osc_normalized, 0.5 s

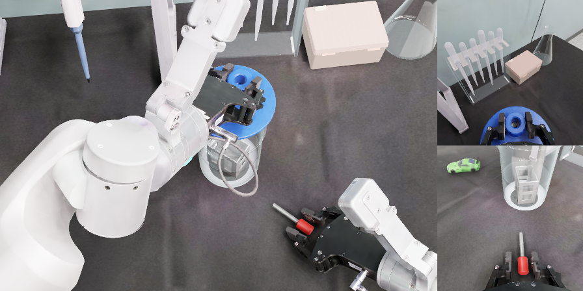R 419 -113 16, 59 62 -51, 72 -69 0, 28. L 541 -28 201, 70 -48 -52, -56 -83 1, 30. Camera 167 24 784, 45 -3 -89, -8 -100 0

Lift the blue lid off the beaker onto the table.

[0.000, 0.000, 0.000, 0.000, 0.000, 0.000, 0.18, 0.004, 0.001, 0.048, 0.004, -0.004, 0.000, 0.53]
